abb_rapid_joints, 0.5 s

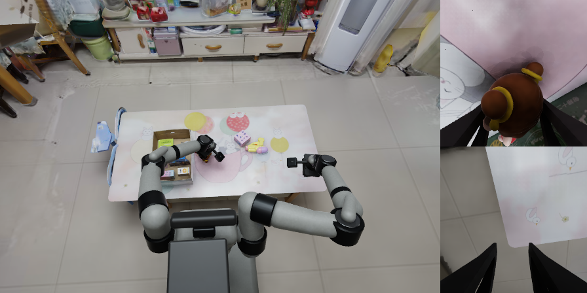R joints -58 108 -70 -114 4 4 -60, 269 -461 198, 1 0 -100, 99 -17 1, 35. L joints -63 9 -86 -67 -21 19 -71, 469 24 32, 0 22 -98, -77 62 14, 50. Camera -135 -43 1296, 46 -2 -89, -5 -100 -1
T_ROB_R: MoveAbsJ [-58.1,108.3,-69.9,-114.2,4.0,3.5,-59.6], vmax, fine, tool0;
T_ROB_R: g_MoveTo 35.1;
T_ROB_L: MoveAbsJ [-62.6,8.7,-85.6,-67.4,-20.5,18.7,-70.9], vmax, fine, tool0;
T_ROB_L: g_MoveTo 50.0;

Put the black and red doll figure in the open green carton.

T_ROB_R: g_MoveTo 35.2;
T_ROB_L: MoveAbsJ [-62.6,8.6,-85.7,-67.4,-20.5,18.8,-70.8], vmax, fine, tool0;
T_ROB_L: g_MoveTo 41.7;
